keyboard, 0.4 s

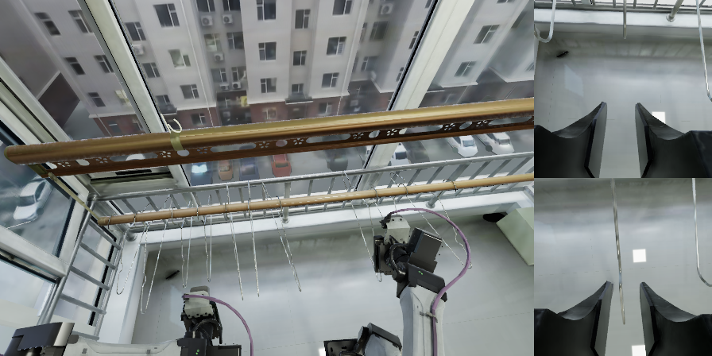R 318 746 289, -1 72 69, 100 -2 4, 29. L -188 782 160, -10 50 86, 99 -1 12, 29. Camera 859, -2 78 63, 100 3 0

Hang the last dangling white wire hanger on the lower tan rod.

R> d3 r36 s32 q1
